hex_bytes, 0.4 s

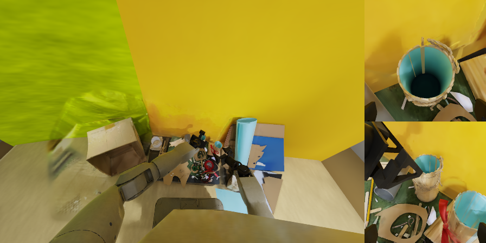R 284 796 310, -42 45 79, 89 0 47, 89. L 166 867 447, 39 69 61, 84 1 -54, 88. Base. Camera 1033, 1 80 60, 100 -1 0

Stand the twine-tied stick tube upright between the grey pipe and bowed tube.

80080080080080080000C8BB8124FA7E58157FC000800800800
